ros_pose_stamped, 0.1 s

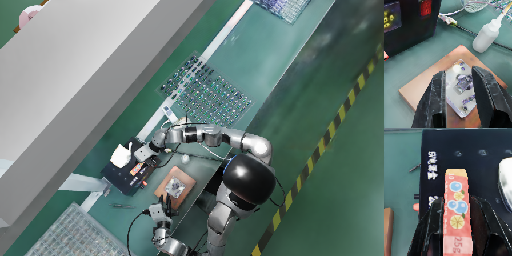R 362 165 135, 14 85 -51, 99 -15 1, 20. L 207 198 123, 54 -71 -44, -69 -68 26, 19. Camera 115 142 1213, 15 -21 -97, -81 -59 0
right_pose: {position: {x: 0.3621, y: 0.1648, z: 0.1354}, orientation: {x: -0.659, y: -0.566, z: -0.379, w: 0.320}}
right_gripper: {position: 0.0203}
left_pose: {position: {x: 0.2072, y: 0.1978, z: 0.1234}, orientation: {x: 0.808, y: -0.263, z: 0.433, w: 0.302}}
left_gripper: {position: 0.0192}

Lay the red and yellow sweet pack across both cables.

right_pose: {position: {x: 0.3614, y: 0.1642, z: 0.1331}, orientation: {x: -0.661, y: -0.565, z: -0.375, w: 0.321}}
right_gripper: {position: 0.0302}
left_pose: {position: {x: 0.2071, y: 0.1979, z: 0.1236}, orientation: {x: 0.808, y: -0.262, z: 0.433, w: 0.302}}
left_gripper: {position: 0.0202}
